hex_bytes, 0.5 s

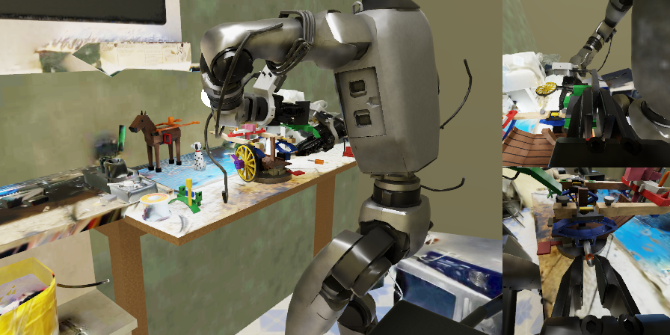R 114 255 973, -83 37 -41, -44 0 90, 13. L 102 136 872, 81 11 57, 57 4 -82, 6. Camera 302, 0 29 96, 100 0 0

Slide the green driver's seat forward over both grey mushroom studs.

800800800800800800D857C17F581E82E8477D8FFF
